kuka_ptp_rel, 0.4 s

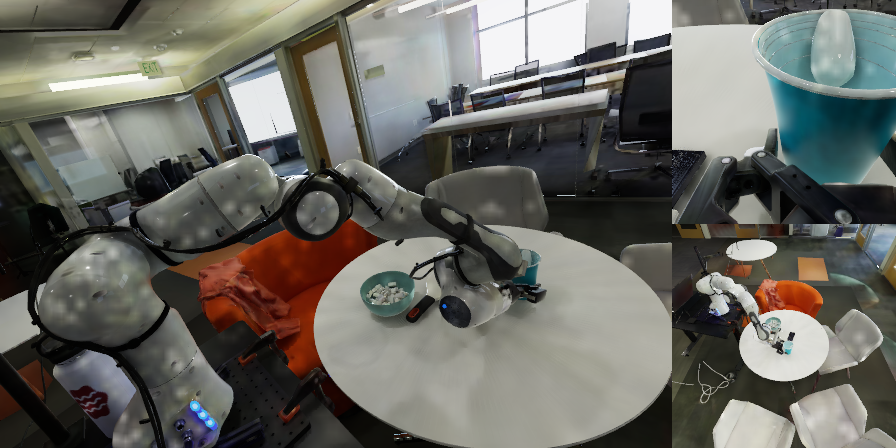R joints -17 76 -7 -67 146 144 26, 802 -268 36, 93 1 -36, 0 -100 -1, 78. Camera 46 -581 625, 52 77 -37, 74 -62 -26

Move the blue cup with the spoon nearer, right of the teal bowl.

PTP_REL {A1 -0.68, A2 -3.61, A3 1.12, A4 -3.26, A5 -1.17, A6 0.43, A7 0.02}
